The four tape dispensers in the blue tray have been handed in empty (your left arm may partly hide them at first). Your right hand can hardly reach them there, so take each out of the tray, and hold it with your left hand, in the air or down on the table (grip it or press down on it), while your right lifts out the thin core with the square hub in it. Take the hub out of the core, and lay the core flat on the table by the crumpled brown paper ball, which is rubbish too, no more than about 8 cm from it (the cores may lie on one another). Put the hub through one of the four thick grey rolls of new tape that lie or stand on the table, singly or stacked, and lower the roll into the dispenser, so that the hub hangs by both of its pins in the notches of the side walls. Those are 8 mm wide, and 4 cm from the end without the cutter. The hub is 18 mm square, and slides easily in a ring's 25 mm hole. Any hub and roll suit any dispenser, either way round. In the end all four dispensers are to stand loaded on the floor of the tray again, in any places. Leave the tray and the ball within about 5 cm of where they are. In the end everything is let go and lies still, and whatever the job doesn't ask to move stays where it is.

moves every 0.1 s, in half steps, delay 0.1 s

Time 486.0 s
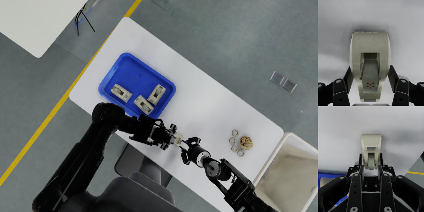C588 R534723206460590518544501590029e589623163 L523745212532594487458502409059e460645242

L500502496
hold
hold
hold
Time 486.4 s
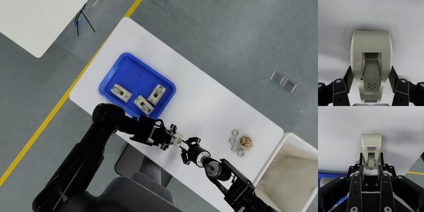C588 R534723206460590518544501590029e589623163 L523745211531594487458501409059e460646241

hold
L500500500500500500460
L500500500500500500460
L500500500500500500460
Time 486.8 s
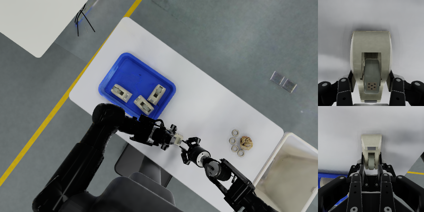C588 R534723206460590518544501590029e589623163 L523745211531594487458501409049e460646241

L500500500500500500460
L500500500500500500460
L499478502
L498456503
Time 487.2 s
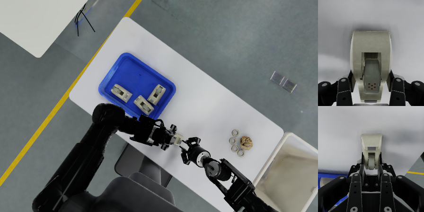C588 R534723206460590518544501590029e589623163 L523745211531594487458501409049e460646241

L493440512500494500490
L491432527501488498490
L482436543501480498490
L473442556501474498490
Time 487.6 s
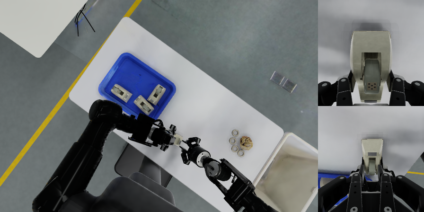C588 R534723206460590518544501590029e589623163 L521740211531594487460500409049e458643244

L466450568501468498490
L461454577501464498490
L458458582501462498490
L454460585501460498490
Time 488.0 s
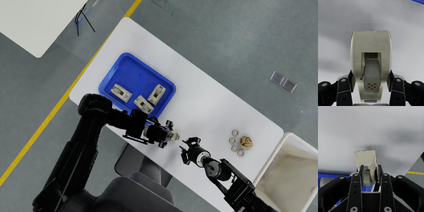C588 R534723206460590518544501590029e589623163 L518735218533594490470501405049e451641248

L451462587501460498490
L450462589501458498490
L450464589501458498490
L447464589500458500490
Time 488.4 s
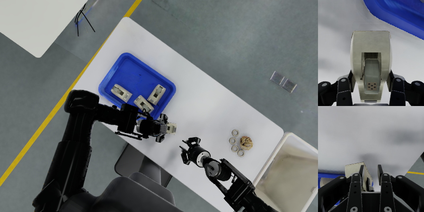C588 R534723206460590518544501590029e589623163 L512730229534594496487501401049e441637250

L447464589500458500490
L447464589500456500490
L449464590503456499490
L449464590503456499490
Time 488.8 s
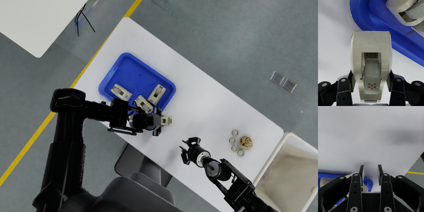C588 R534723205460590518544501590029e589623163 L507727237534594501501500400049e434635251

L449464590503456499490
L449464590501458498490
L448466592501458498490
L446468591501456498490
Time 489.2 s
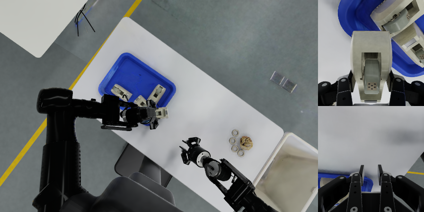C588 R534723205460590518544501590029e589623163 L500723248533594507520501402049e426631251

L445472593501456498490
L445476593503456499490
L446482596503456499490
L445486597503454499490
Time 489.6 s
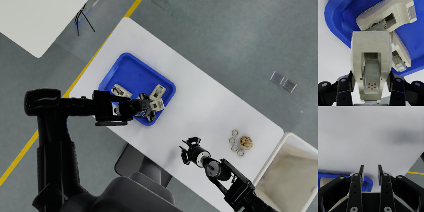C588 R534723205460590518544501590029e589623163 L494721258531594512536500407049e421628251

L443490599503454499490
L442492598503454499490
L442492598503454499490
L442494598502454501490
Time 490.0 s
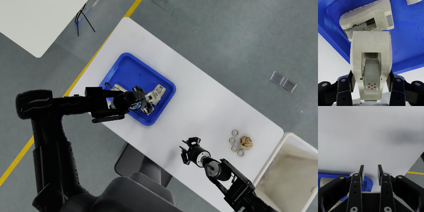C588 R534723205460590518544501590029e589623163 L489720267529594517549501413049e418627250

L442494598502454501490
L441494600502454501490
L439494599503454499490
L439494599503454499490
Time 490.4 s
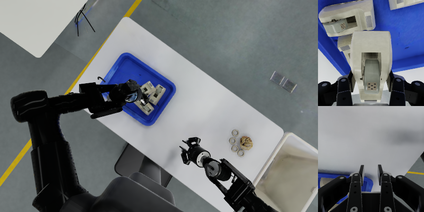C588 R534723205460590518544501590029e589623163 L482720277525594522563501423049e416626249

L441496595503456499490
L442498594503456499490
L449512582503462499490
L455524571501468498490
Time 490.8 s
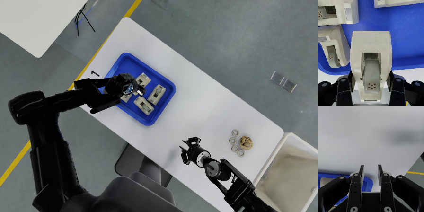C588 R534723205460590518544501590029e589623163 L476720287521594526575501434049e415626249

L468546553501476498490
L481564535501484498490
L488578523501490498490
L493584516500494500490
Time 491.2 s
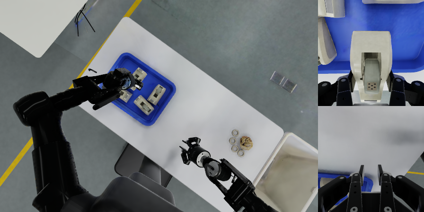C588 R534723205460590518544501590029e589623163 L472725294519594528582501443049e417628249

L492572509
L494568506
L498560503
L498556503
